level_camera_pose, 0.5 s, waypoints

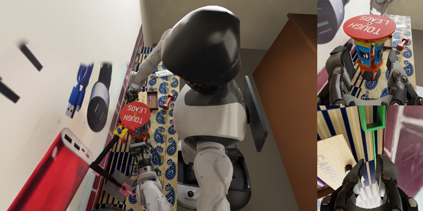R -216 969 731, -33 95 1, -94 -32 14, 20. L -89 729 313, -23 5 97, 97 0 23, 57. Camera 1055, 0 82 57, 100 0 0
R446742433467595501406468514020 L478682328477505597597500523057

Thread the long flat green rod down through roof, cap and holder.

R444746435464593504407464508020 L478682328477505597597500523058
